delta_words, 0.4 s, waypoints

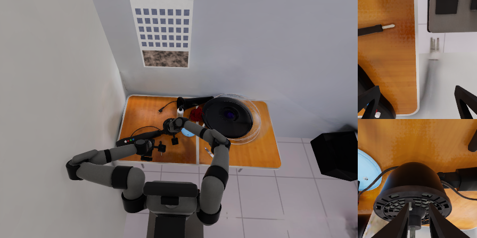R -51 1184 616, -8 94 32, -98 -1 -22, 23. L -185 1126 422, 1 100 -3, -5 -3 -100, 89. Camera 1300, 0 86 51, 100 0 0

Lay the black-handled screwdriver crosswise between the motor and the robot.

R left 20 up 10 near 30 tipnear 5 cw 3 tipright 1 open 22
